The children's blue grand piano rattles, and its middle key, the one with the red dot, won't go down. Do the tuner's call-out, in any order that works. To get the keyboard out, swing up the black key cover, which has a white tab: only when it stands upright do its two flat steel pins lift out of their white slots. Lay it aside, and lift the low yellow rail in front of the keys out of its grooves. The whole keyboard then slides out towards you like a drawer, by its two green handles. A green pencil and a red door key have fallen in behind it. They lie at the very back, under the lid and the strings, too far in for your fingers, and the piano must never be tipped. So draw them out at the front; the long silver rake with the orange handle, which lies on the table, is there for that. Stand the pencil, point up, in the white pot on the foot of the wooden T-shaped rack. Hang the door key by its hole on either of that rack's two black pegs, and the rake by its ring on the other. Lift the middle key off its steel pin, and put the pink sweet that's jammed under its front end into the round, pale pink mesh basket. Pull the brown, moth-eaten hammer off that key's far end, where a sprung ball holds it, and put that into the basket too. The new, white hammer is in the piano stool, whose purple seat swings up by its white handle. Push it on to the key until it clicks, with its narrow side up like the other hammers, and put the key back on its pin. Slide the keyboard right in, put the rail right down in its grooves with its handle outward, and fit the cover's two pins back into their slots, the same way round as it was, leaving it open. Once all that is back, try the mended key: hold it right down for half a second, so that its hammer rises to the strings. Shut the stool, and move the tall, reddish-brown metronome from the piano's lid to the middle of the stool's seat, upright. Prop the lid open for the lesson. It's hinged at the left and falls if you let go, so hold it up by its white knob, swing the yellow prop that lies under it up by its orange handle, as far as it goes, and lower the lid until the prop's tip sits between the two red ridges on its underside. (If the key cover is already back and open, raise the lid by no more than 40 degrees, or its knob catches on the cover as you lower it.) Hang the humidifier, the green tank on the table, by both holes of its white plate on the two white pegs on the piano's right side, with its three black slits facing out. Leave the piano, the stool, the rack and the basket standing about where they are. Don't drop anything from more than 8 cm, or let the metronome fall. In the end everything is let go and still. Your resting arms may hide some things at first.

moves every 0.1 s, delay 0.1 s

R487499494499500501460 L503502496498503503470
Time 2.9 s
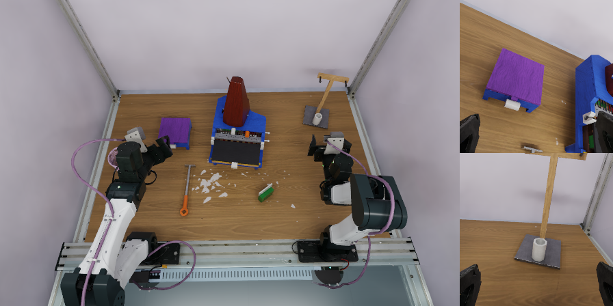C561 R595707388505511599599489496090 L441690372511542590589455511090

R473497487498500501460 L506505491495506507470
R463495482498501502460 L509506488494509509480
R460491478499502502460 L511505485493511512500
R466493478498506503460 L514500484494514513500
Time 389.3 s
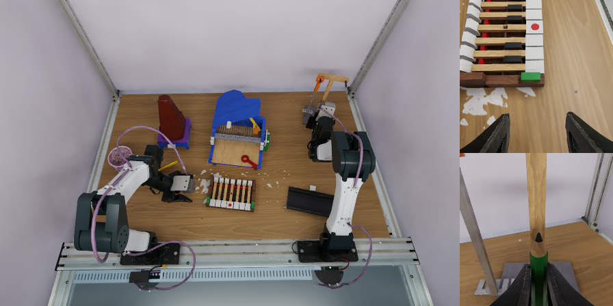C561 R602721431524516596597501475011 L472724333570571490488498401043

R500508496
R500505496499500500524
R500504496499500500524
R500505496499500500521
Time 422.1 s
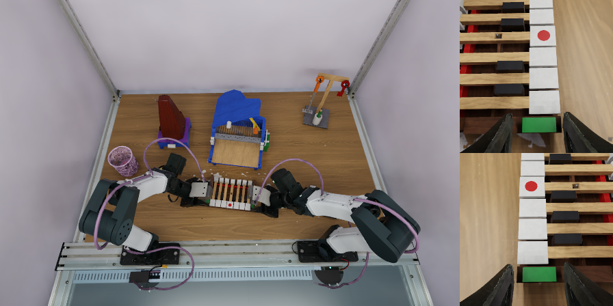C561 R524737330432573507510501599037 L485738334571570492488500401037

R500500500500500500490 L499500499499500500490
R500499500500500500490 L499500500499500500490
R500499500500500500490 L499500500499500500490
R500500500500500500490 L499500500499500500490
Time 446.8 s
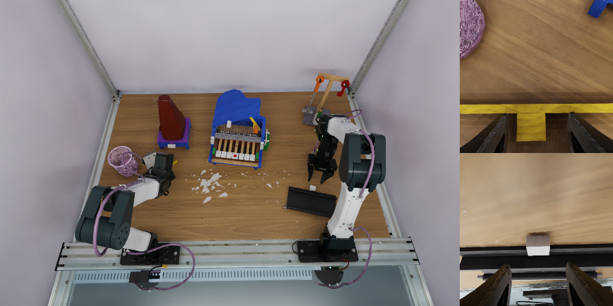C561 R586735351486586452597502475042 L430741366467576555585499552046

L499509493497501500500
L499507493
L499507493
L499507493497500500500
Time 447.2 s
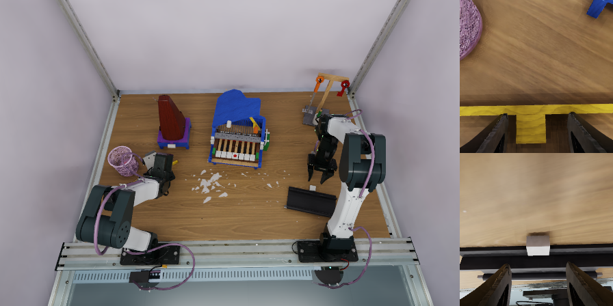C561 R586735351486586452597502475042 L430742366467576557586499551046

L499507492497500500500
L499507492496500500500
L499506492496500500500
L499506492496500500500
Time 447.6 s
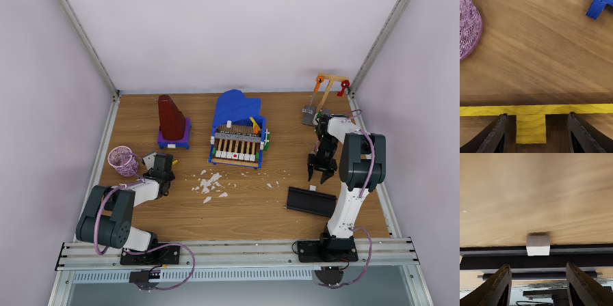C561 R586735351486586452597502475042 L430742367467575557586499551046

L499506492496500500500
L501500488496500500500
L503494485496500500500
L505488481496499500500
L507479483
L509473487
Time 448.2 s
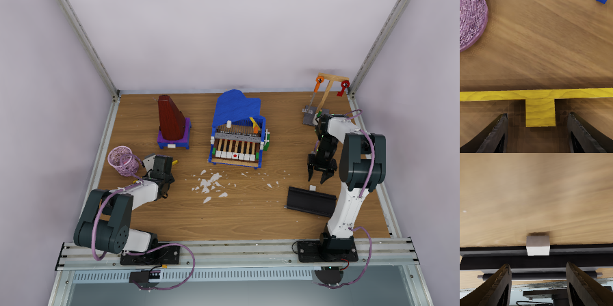C561 R586735351486586452597502475042 L430742362468578554587501550046

L508472488
L503476493501497501500
L501480499502497502500
L499482505504497502500
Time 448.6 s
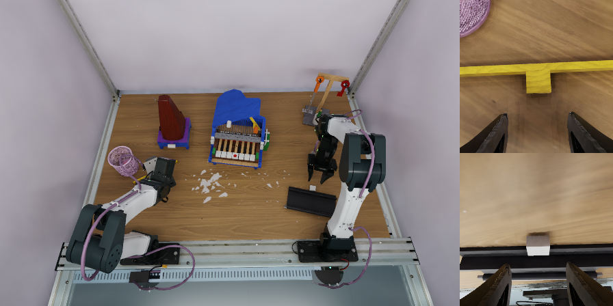C561 R586735351486586452597502475042 L433739357470580552587501549046

L499482509505497502500
L500480511506497502500
L500480511506497502500
L500482510506498501500
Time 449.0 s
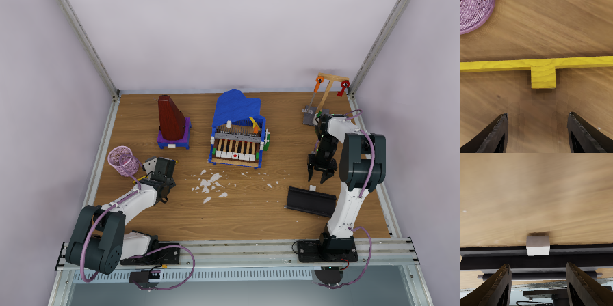C561 R586735351486586452597502475042 L433738357469580551587502549046

L500487507505498501500
L499495502
hold
hold
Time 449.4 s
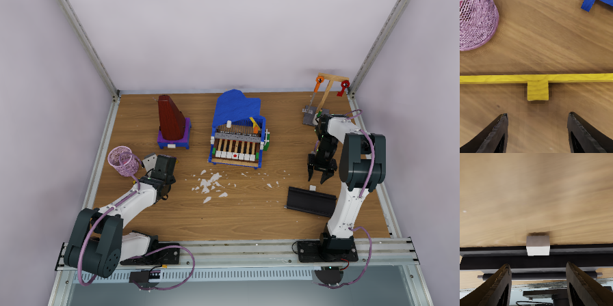C561 R586735351486586452597502475042 L433734359467577554586501551046

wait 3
L499505503
L498509505
L497513508
L497514510
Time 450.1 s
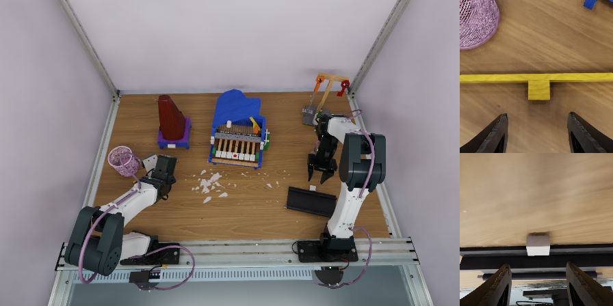C561 R586735351486586452597502475042 L433735359466578553586502552046

L496514511
L496513510
L497513508
L497513506501503498500
